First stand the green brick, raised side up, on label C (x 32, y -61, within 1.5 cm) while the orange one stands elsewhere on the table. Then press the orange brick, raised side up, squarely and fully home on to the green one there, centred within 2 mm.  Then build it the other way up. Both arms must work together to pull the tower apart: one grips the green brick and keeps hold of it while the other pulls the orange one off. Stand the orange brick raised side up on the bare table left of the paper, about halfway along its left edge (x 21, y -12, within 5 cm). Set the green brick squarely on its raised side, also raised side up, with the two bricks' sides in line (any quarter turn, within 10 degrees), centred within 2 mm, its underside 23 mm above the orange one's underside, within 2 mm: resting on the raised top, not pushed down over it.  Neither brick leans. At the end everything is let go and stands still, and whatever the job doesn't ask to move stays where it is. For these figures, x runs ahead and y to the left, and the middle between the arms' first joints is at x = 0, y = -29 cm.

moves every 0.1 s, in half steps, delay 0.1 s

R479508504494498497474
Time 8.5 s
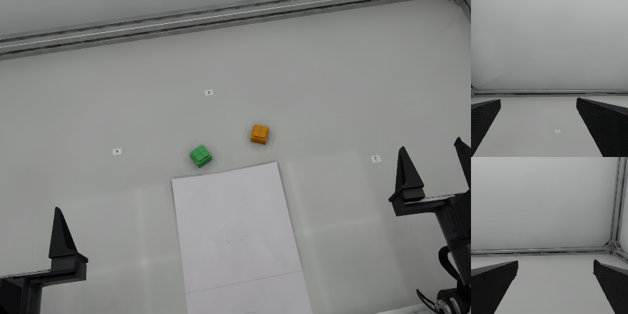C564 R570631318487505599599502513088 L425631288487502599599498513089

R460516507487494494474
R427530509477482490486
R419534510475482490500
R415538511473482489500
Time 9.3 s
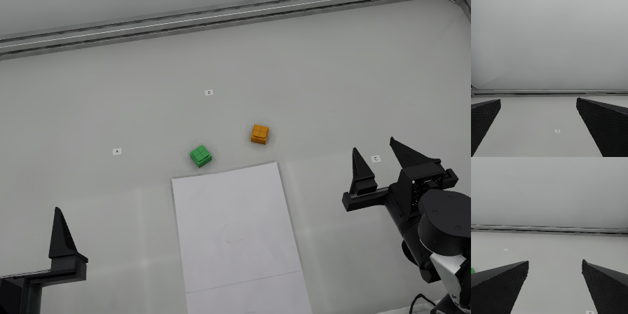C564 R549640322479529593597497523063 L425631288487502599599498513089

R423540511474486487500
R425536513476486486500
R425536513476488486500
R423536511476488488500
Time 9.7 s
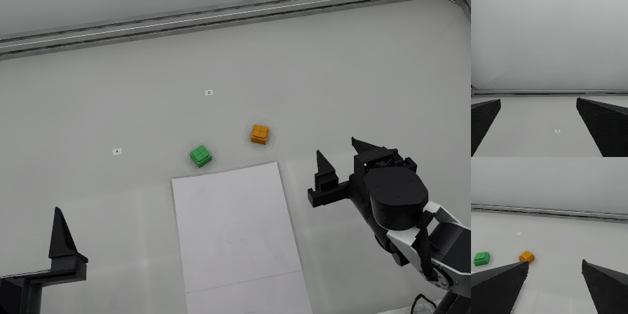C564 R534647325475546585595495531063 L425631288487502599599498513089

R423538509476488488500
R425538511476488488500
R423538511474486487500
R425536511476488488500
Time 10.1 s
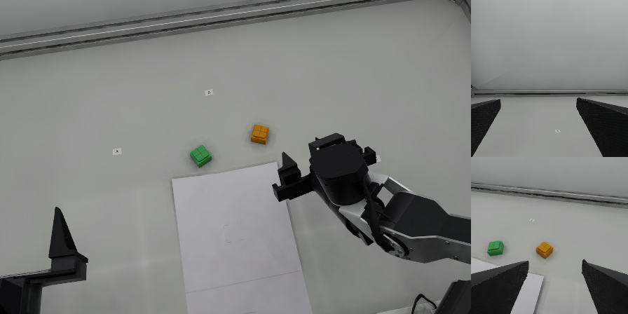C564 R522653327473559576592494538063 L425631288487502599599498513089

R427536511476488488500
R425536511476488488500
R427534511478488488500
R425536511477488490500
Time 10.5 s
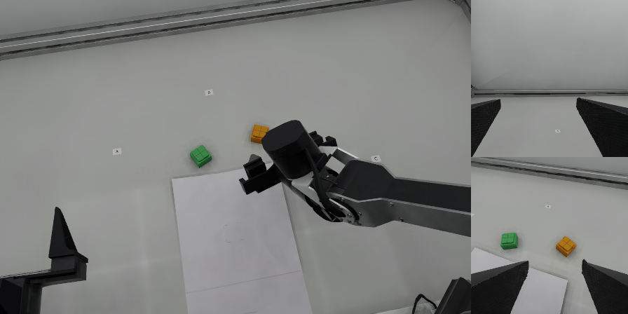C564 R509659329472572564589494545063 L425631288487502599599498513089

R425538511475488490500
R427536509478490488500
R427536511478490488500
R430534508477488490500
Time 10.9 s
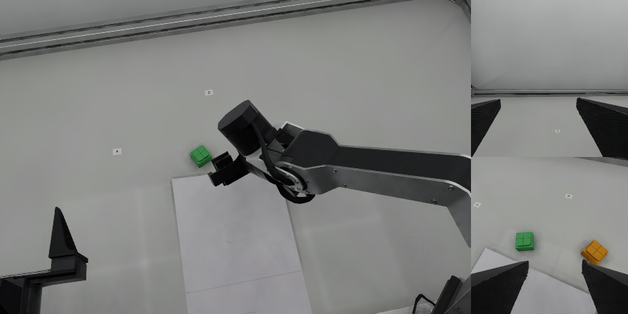C564 R494666332474583548585496553063 L425631288487502599599498513089

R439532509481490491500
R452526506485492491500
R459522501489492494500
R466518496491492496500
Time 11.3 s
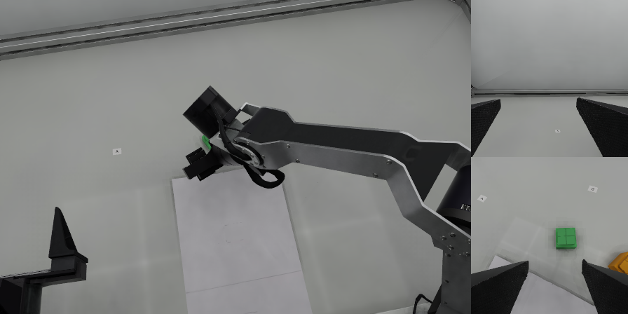C564 R486670333475589539583498556063 L425631288487502599599498513089

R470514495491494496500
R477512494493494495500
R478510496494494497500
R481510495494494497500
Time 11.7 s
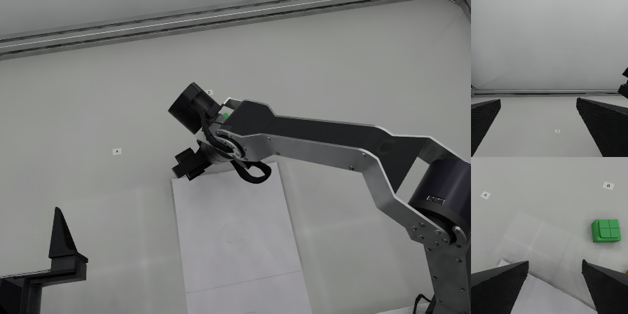C564 R481672333476591534581500558063 L425631288487502599599498513089

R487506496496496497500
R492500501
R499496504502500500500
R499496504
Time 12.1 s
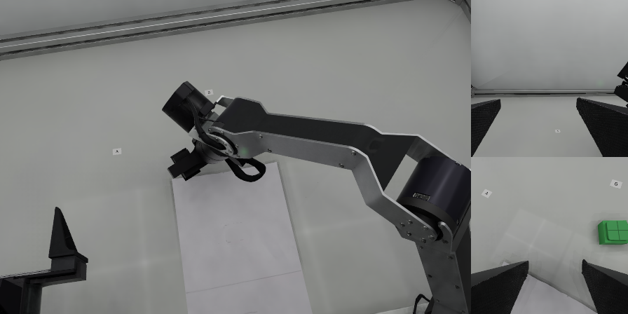C564 R480673333477592532581500559063 L425631288487502599599498513089

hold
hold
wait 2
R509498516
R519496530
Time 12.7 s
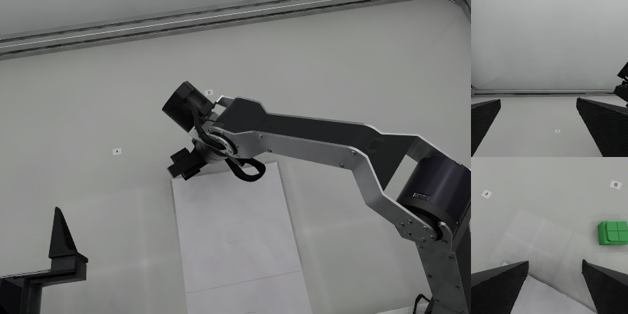C564 R480673333477592532581500559063 L425631288487502599599498513089

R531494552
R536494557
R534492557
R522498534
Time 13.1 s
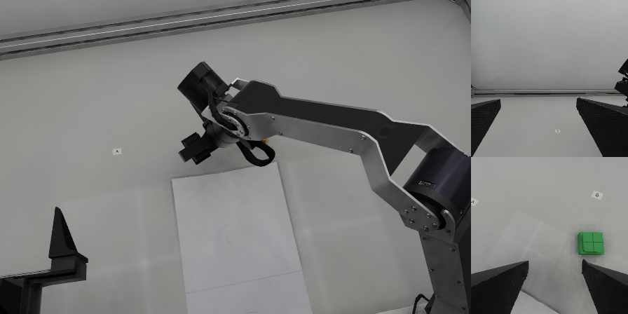C564 R485672342477591533580499559063 L425631288487502599599498513089

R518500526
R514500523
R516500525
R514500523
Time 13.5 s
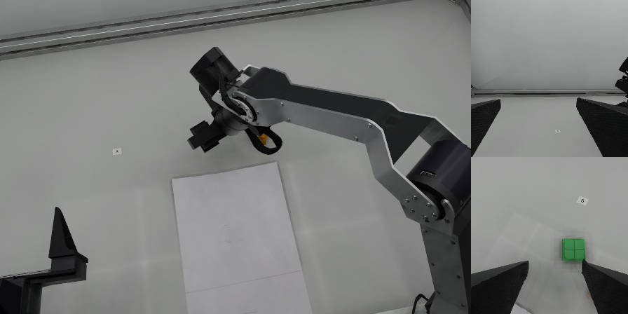C564 R488671347477591533581499559063 L425631288487502599599498513089

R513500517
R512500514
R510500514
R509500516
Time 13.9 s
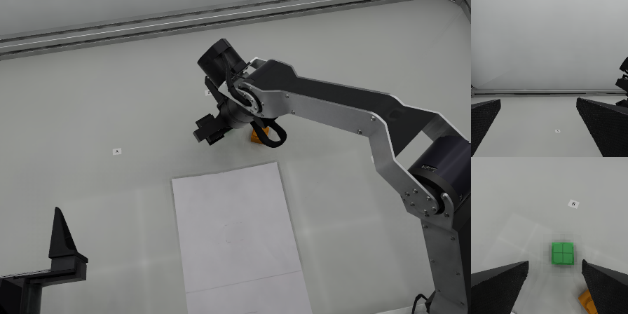C564 R490671350477591533581499559063 L425631288487502599599498513089

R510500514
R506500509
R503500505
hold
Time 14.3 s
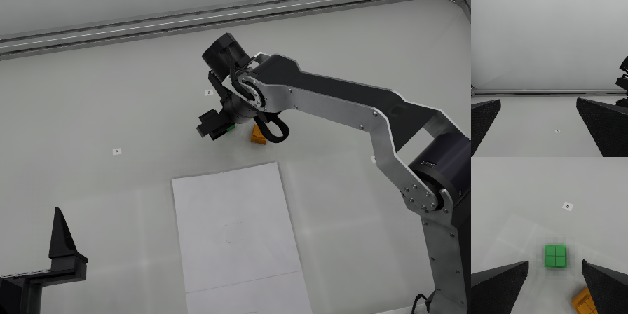C564 R491671352477591533581499559063 L425631288487502599599498513089

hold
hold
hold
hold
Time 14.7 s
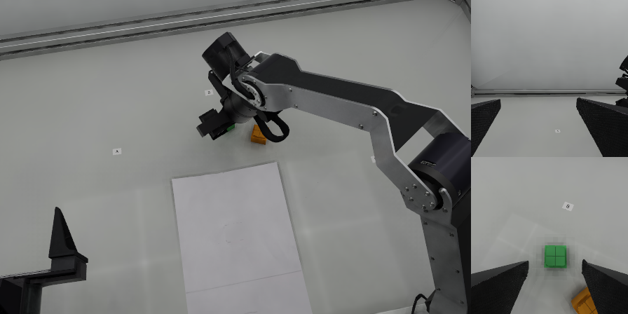C564 R492671352477592533581499559063 L425631288487502599599498513089

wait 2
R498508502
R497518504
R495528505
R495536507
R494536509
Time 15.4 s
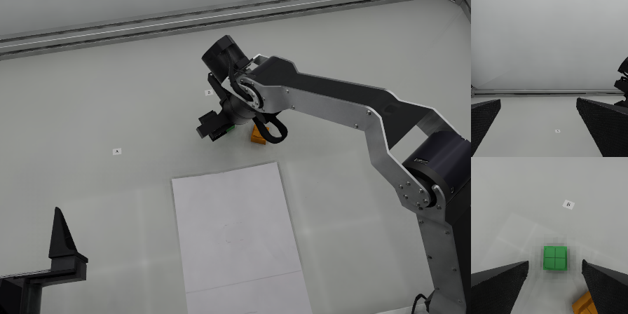C564 R491674353477592533581499559063 L425631288487502599599498513089

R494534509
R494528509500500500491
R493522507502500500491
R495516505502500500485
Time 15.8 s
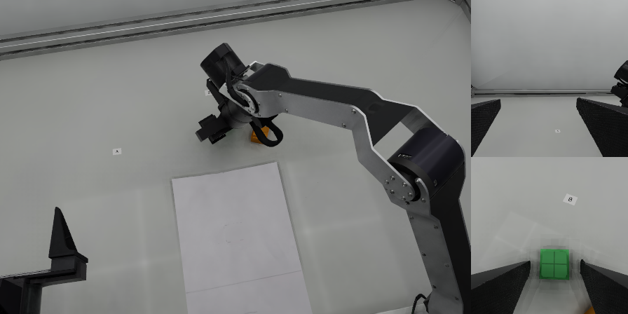C564 R490680354477592532581499559057 L425631288487502599599498513089

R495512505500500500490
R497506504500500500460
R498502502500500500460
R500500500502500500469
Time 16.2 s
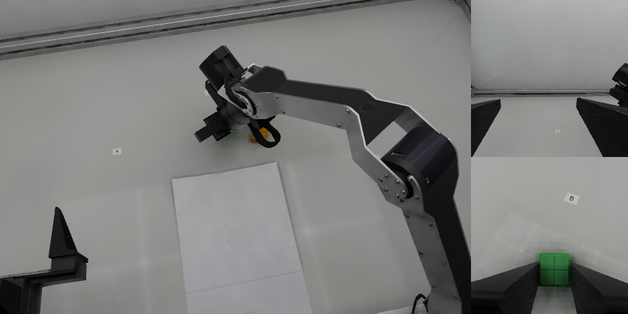C564 R489682355477592532581499559032 L425631288487502599599498513089

R500498502502500500470
R500498502500500500470
R500476500
R500452500
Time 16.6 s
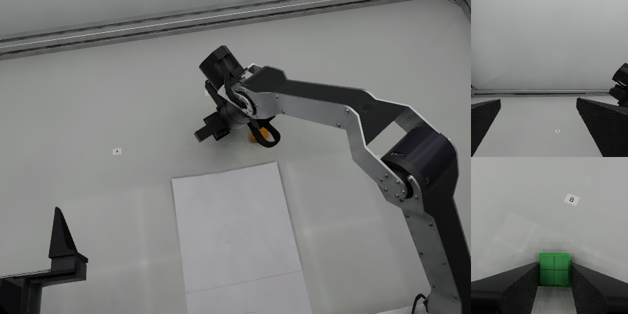C564 R489682355477592532581499559032 L425631288487502599599498513089

R529432495
R556418492
R577442487
R582472484
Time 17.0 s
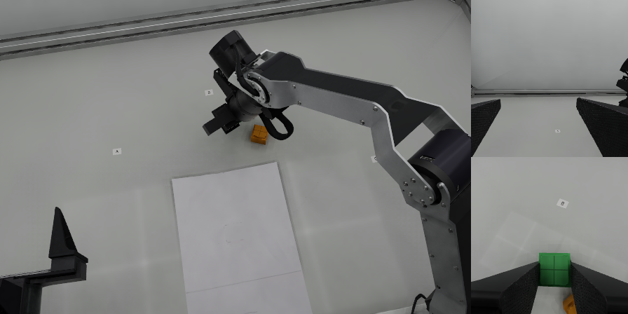C564 R496672353477592532580499560032 L425631288487502599599498513089

R581492480
R555498486
R555496488
R561496487504498503490
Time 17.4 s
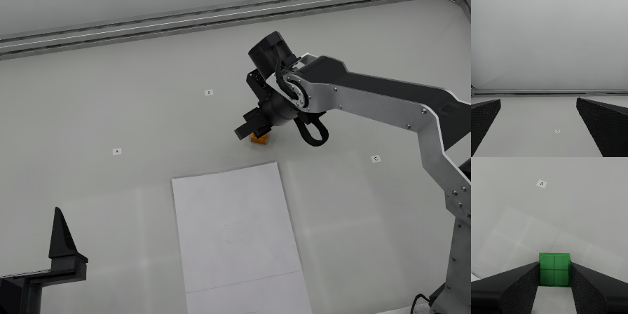C564 R509671350478592531580499559032 L425631288487502599599498513089

R578498484
R559498488
R557494490
R562496485
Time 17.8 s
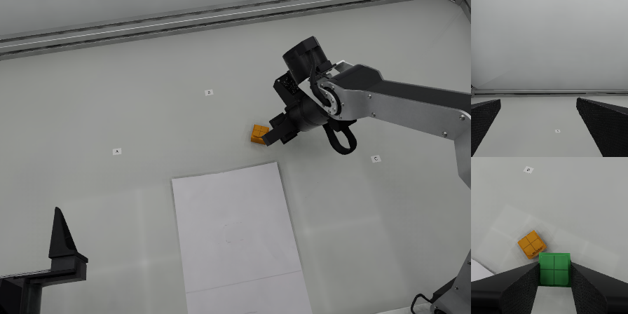C564 R521671347477592531580499560032 L425631288487502599599498513089

R578498482
R557498488
R557496490
R563498487
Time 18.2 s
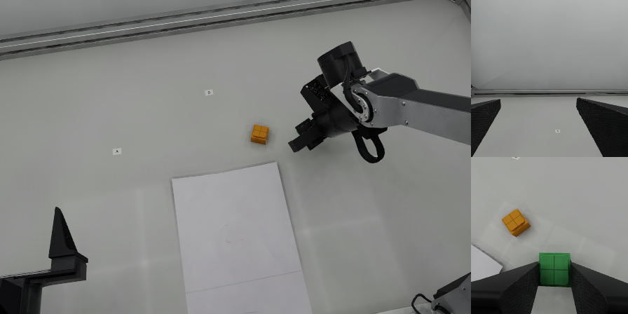C564 R533671344476592532579499561032 L425631288487502599599498513089

R578500484
R557498490
R555498489
R564500485
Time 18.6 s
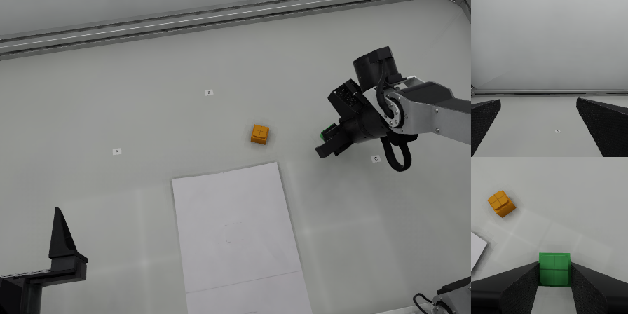C564 R543672342477592532580500561032 L425631288487502599599498513089

R578504482
R557500488
R550508491
R546514490
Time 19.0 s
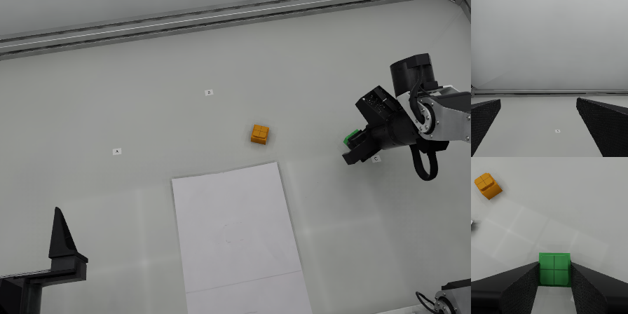C564 R555672339476592532580499561032 L425631288487502599599498513089

R549520488
R540516491
R523510494
R517512495
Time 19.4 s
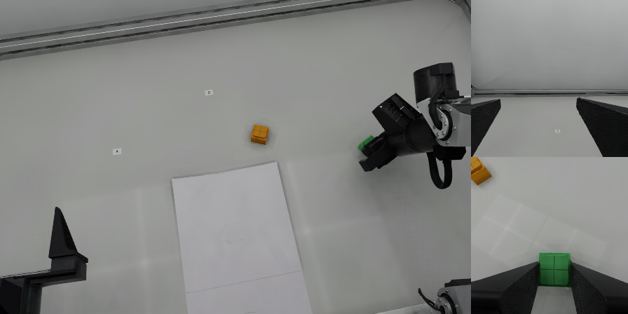C564 R562675338476592532580499560032 L425631288487502599599498513089

R513514496
R513516494
R509516494
R509516494
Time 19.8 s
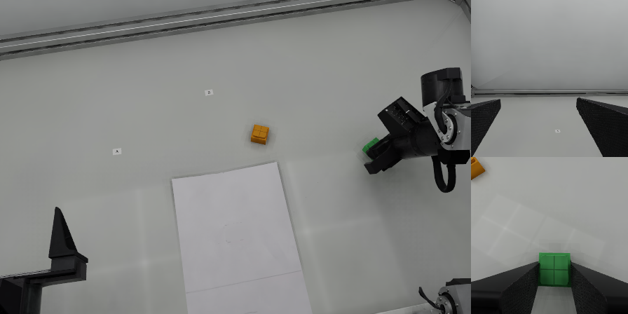C564 R565677337477591533580499560032 L425631288487502599599498513089

R509516496
R507512497
R502504498
R500498500
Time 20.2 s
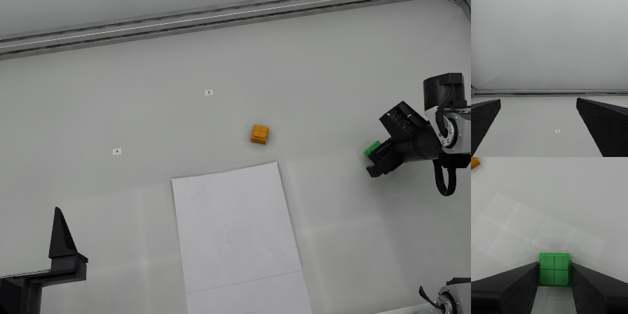C564 R566679337477592533580499560032 L425631288487502599599498513089

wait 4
R501508496
R501516496500498498490
R501518494
R501518494
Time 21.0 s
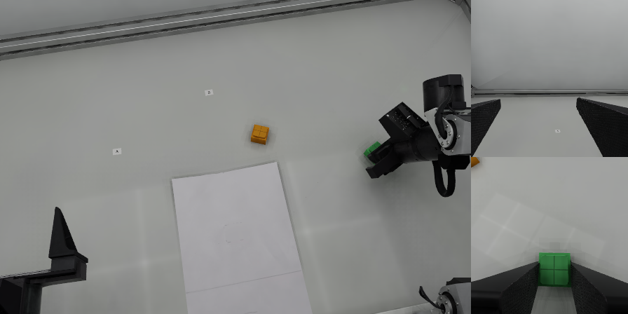C564 R566680337476591533580499560032 L425631288487502599599498513089

R501512496498500500532
R500506498498500500532
R502502498500500500526
R502502500500500500506
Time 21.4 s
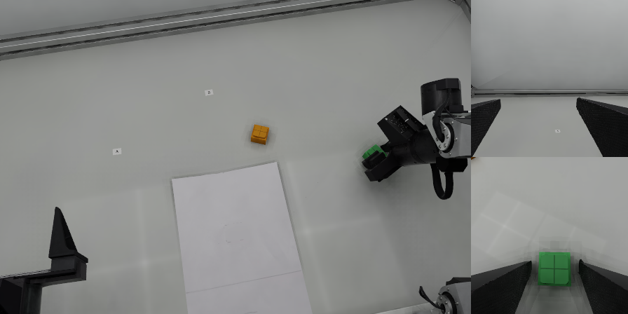C564 R566682336476592532580499560059 L425631288487502599599498513089

hold
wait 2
R500478498500496498500
R503456496498492498500
R473436505499482494500
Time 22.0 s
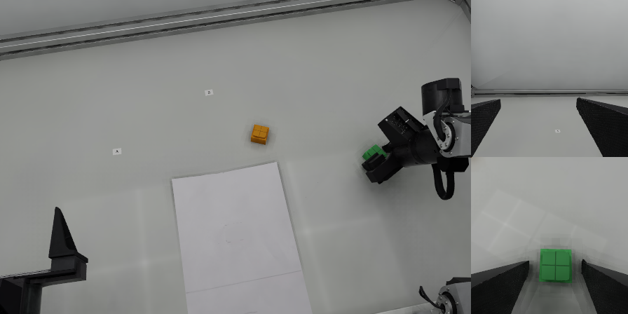C564 R566681335477593530578500562062 L425631288487502599599498513089

R444426520499474492500
R421452522499470492500
R417480524499474492500
R416500517496476491500
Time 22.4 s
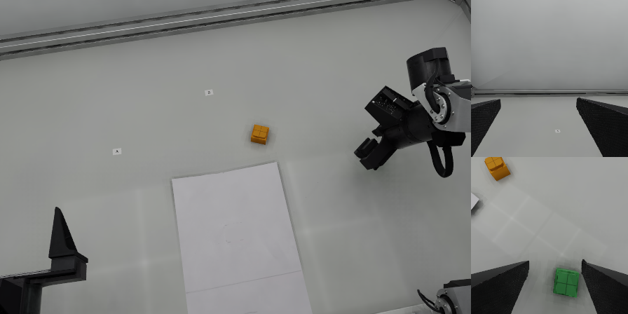C564 R557670338477594526568497573062 L425631288487502599599498513089

R442506506495484495500
R444504508497484495500
R435504513495482493500
R418502518495478493500
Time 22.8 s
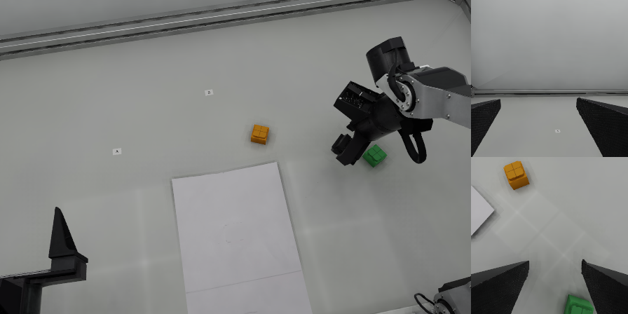C564 R546671340478595520559497581062 L425631288487502599599498513089

R443504510497486495500
R446506509497486495500
R437504511495482493500
R418504516495478493500
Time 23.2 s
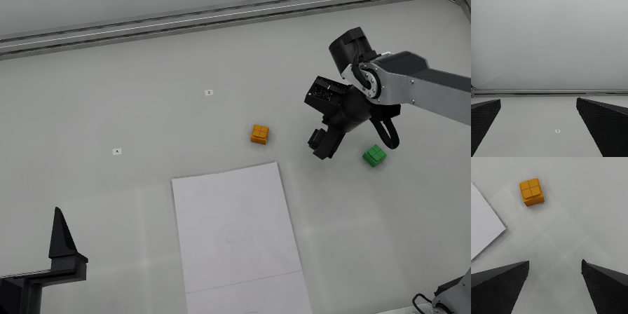C564 R535671342479597515550497587062 L425631288487502599599498513089

R443504510497484495500
R446506509497484493500
R444506508495484493500
R437504511497482493500
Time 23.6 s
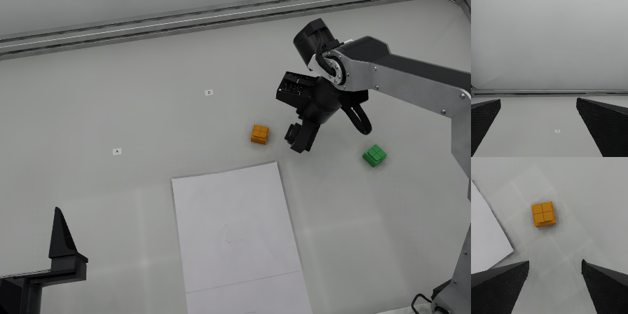C564 R524671345481598511540498591062 L425631288487502599599498513089

R446506509497484495500
R462506505499488496500
R469506503499490496500
R474504499499492496500
